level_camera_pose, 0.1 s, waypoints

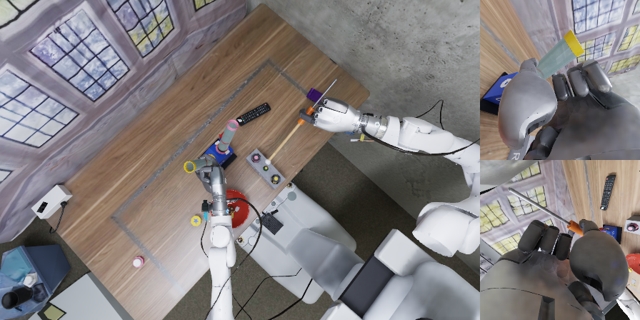R 222 755 288, -30 75 59, 83 51 -22, 15, tips -43 -149 233, -43 -174 233, -17 -140 135, 2 -140 134, 18 -144 125. L -155 944 149, -85 20 49, 39 -40 83, 38, tips -62 141 229, -61 190 229, -28 144 137, -6 147 132, 11 152 128. Camera 1123, 0 98 17, 100 0 0
R555689322470575559583551478015t500500500i500500500m500500500r500500500l500500500 L461736287415520549539460583038t500500500i500500500m500500500r500500500l500500500

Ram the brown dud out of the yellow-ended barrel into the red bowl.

R555689322470575559583551478000 L462736288408533521510466594000
